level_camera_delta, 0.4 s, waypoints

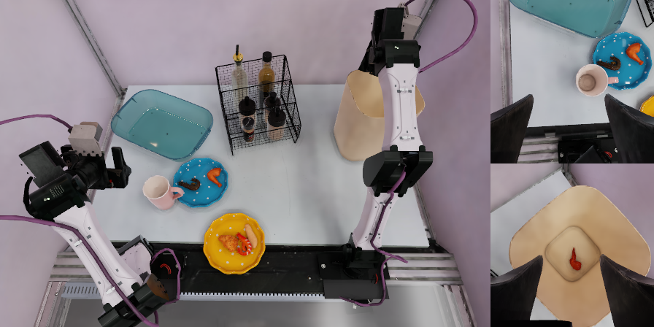R 377 611 667, 50 59 64, 81 -5 -59, 69. L -373 654 387, 7 58 81, 100 -1 -9, 86. Camera 943, -3 86 52, 100 4 0

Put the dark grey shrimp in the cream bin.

R370506463485444495501 L500500500500500500500
